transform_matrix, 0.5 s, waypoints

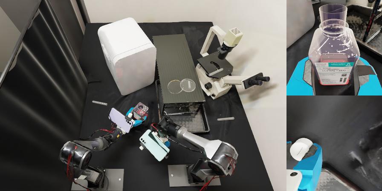R 166 -97 42, 2 2 -100, 81 59 2, 39. L 352 22 75, 69 -60 -41, -67 -75 -2, 82. Camera -93 9 1052, 51 -1 -86, -4 -100 -1
right matrix: -0.592 0.805 0.017 0.166 0.806 0.592 0.017 -0.097 0.004 0.024 -1.000 0.042; gripper: 0.039
left matrix: 0.295 -0.666 0.685 0.352 -0.283 -0.746 -0.603 0.022 0.913 -0.016 -0.408 0.075; gripper: 0.082

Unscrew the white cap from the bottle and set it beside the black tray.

right matrix: -0.591 0.807 0.004 0.162 0.807 0.591 0.005 -0.099 0.002 0.006 -1.000 0.016; gripper: 0.000
left matrix: 0.317 -0.653 0.687 0.353 -0.271 -0.757 -0.595 0.025 0.909 0.003 -0.417 0.063; gripper: 0.040
